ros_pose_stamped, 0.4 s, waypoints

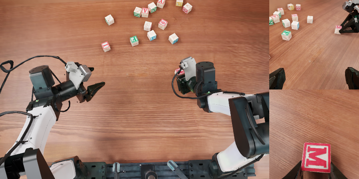R 370 -157 28, 64 30 -71, 40 -91 -2, 29. L 318 168 168, 52 -78 -36, -82 -57 6, 67. Camera 30 19 905, 31 2 -95, -2 -100 -3
right_pose: {position: {x: 0.3702, y: -0.1569, z: 0.0282}, orientation: {x: -0.905, y: -0.186, z: -0.372, w: 0.090}}
right_gripper: {position: 0.0290}
left_pose: {position: {x: 0.3177, y: 0.1679, z: 0.1678}, orientation: {x: 0.741, y: -0.366, z: 0.488, w: 0.283}}
left_gripper: {position: 0.0666}

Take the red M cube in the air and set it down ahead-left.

right_pose: {position: {x: 0.3648, y: -0.1208, z: 0.0990}, orientation: {x: -0.843, y: -0.346, z: -0.379, w: 0.163}}
right_gripper: {position: 0.0000}
left_pose: {position: {x: 0.3348, y: 0.1528, z: 0.1618}, orientation: {x: 0.698, y: -0.485, z: 0.436, w: 0.296}}
left_gripper: {position: 0.0660}
